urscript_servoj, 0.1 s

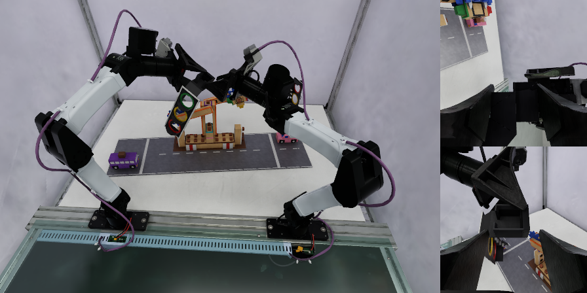R joints 36 63 58 21 -26 16, 254 -20 417, 44 86 25, 90 -42 -15, 69. L joints -30 79 96 -38 22 -62, 291 34 410, 56 -76 -33, -8 -45 89, 58. Camera -459 -83 819, 72 5 -69, 6 -100 -1
servoj([0.6230, 1.0968, 1.0126, 0.3704, -0.4509, 0.2811]) # right
rq_move(54) # right
servoj([-0.5190, 1.3822, 1.6796, -0.6615, 0.3898, -1.0836]) # left
rq_move(87) # left

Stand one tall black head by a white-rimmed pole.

servoj([0.6425, 1.1224, 1.0537, 0.3868, -0.4140, 0.2767]) # right
rq_move(208) # left
